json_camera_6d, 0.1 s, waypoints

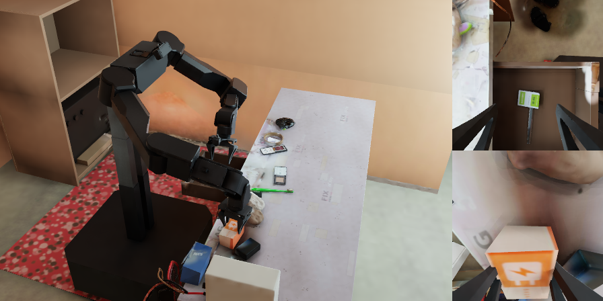R 23 269 1620, -9 90 43, 88 27 -39, 48. L -23 37 1886, -12 98 18, -95 -16 25, 68. Camera 1167, 0 -83 -56
{"right": {"position": [0.023, 0.269, 1.620], "rotation": [0.466, -0.345, 0.815, 0.880, 0.270, -0.390], "gripper": 0.048}, "left": {"position": [-0.023, 0.037, 1.886], "rotation": [-0.273, 0.144, -0.951, -0.955, -0.164, 0.249], "gripper": 0.068}}

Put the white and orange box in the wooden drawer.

{"right": {"position": [0.023, 0.269, 1.620], "rotation": [0.457, -0.346, 0.820, 0.886, 0.266, -0.381], "gripper": 0.005}, "left": {"position": [-0.023, 0.037, 1.886], "rotation": [-0.266, 0.143, -0.953, -0.957, -0.155, 0.244], "gripper": 0.068}}
